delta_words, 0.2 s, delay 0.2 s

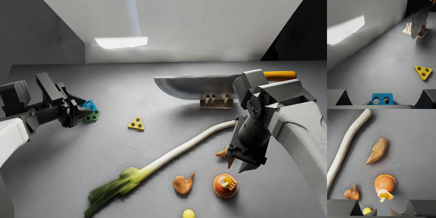R 171 612 181, 0 100 0, 91 0 -41, 23. L -236 690 388, 74 35 57, 60 4 -80, 37. Camera 736, 0 87 49, 100 0 0

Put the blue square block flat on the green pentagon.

R right 0 close 1 L right 4 down 21 near 6 tipnear 3 close 37
